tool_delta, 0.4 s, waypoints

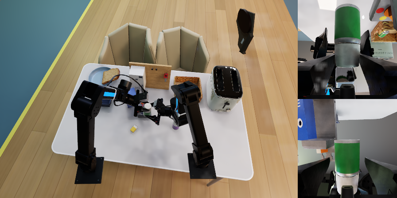R -32 930 505, -97 18 18, -18 -2 -98, 72. L -30 886 506, 80 60 -4, 5 0 100, 43. Camera 1101, -2 84 53, 100 3 0

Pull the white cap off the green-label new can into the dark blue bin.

R501499501501499501431 L499500500500499501457
